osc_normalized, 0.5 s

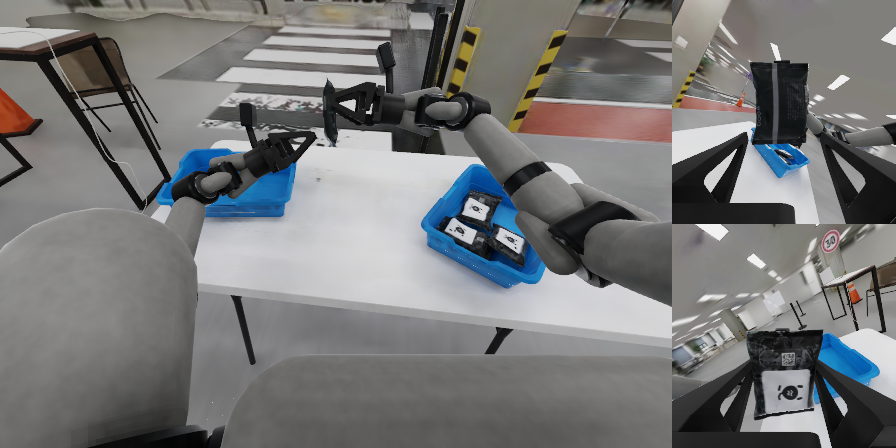R 607 64 283, 4 99 10, 88 1 -48, 70. L 572 112 228, 21 -90 37, -88 -1 48, 89. Base. Camera 63 59 501, 70 0 -72, 0 -100 1

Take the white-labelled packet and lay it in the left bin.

[0.000, 0.002, 0.002, 0.002, -0.004, 0.002, -0.31, 0.049, -0.147, 0.053, -0.026, -0.008, -0.022, -0.98, 0.000, 0.000, 0.000]
